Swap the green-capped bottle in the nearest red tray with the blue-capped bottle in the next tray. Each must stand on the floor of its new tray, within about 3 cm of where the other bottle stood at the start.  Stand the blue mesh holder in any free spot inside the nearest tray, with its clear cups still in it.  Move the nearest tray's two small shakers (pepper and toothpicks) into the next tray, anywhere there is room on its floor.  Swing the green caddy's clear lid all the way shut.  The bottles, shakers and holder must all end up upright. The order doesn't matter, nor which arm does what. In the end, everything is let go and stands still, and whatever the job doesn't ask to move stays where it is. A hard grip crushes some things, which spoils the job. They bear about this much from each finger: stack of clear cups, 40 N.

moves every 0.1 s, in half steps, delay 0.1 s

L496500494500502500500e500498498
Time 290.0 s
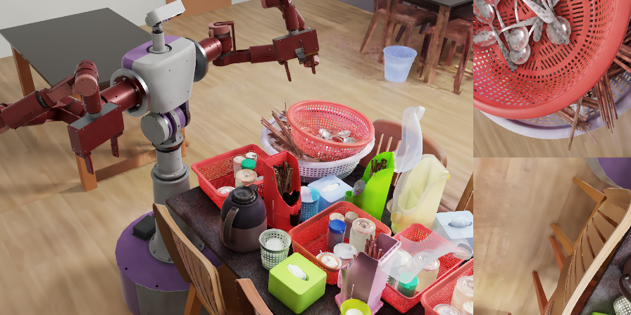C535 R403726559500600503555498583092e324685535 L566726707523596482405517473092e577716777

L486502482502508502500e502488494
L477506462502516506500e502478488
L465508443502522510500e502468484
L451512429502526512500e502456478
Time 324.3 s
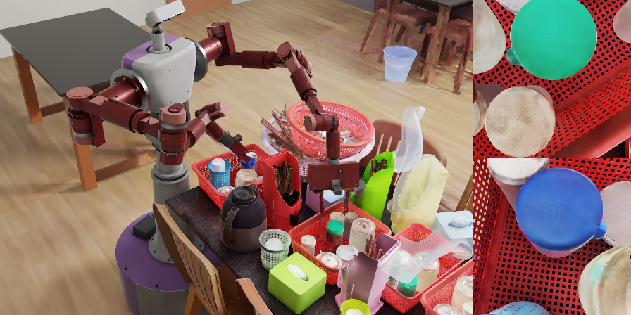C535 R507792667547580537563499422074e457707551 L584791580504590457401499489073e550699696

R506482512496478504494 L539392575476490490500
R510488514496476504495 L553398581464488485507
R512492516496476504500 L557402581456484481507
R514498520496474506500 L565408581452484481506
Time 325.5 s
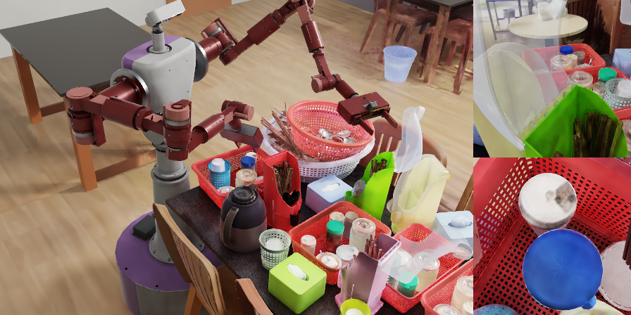C535 R513788675525585546588499453066e460706557 L628736624541516410409503459091e562660748

L582456523484498496500
L556466513492500498500
L534480507
L516490504
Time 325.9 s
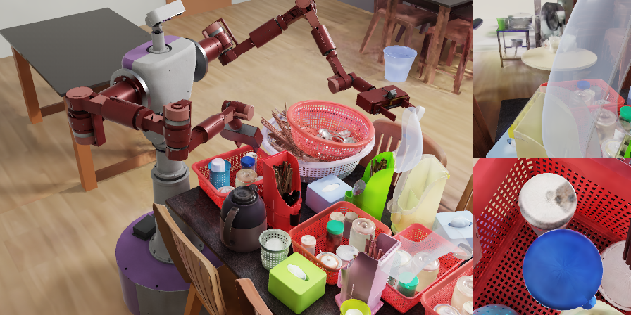C535 R513788675525585546588499453066e460706557 L646725630543500410410500457091e569670756

hold
hold
L496500498
hold
hold
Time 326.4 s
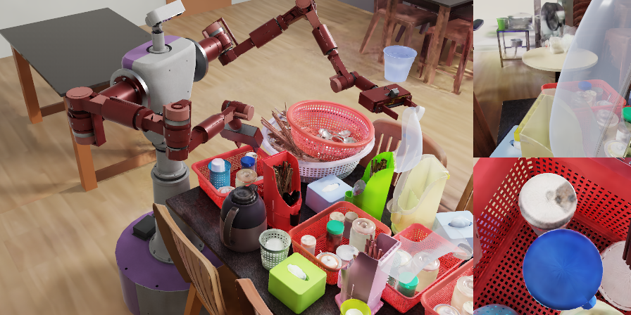C535 R513788675525585546588499453066e460706557 L648724630543500410410500457091e569671757

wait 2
R502510506500498500500 L500500490500504500500
R504522512500496500500 L500500482502508500500
R508546522502490500500 L498502478504518500500
R512566532500484500500 L498500476506528502500
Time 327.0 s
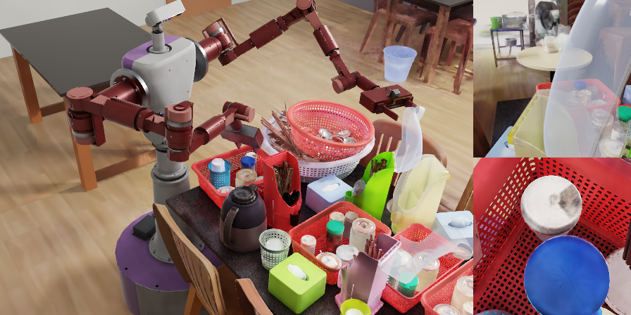C535 R514791677524585547590499456066e461709558 L647724627538501407407499462091e570673756

R512562532500490500500 L496504474504532500500
R512554532 L498504474500534496500
R508540522 L496508472498534498500
R504526516 L498506470496532498500
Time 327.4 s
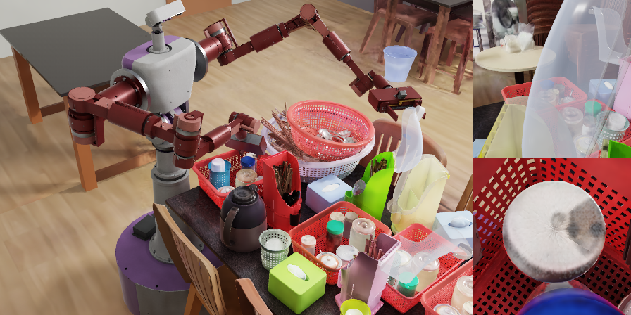C535 R516803684521585548592499461066e464719564 L648723622515501401401499485091e573682750

R504514508500500500494 L497508446498520498500
R500504504500500500494 L501504428500506498500
R500500500500500500487 L499506442
R500500500500500500487e498518498 L499502462
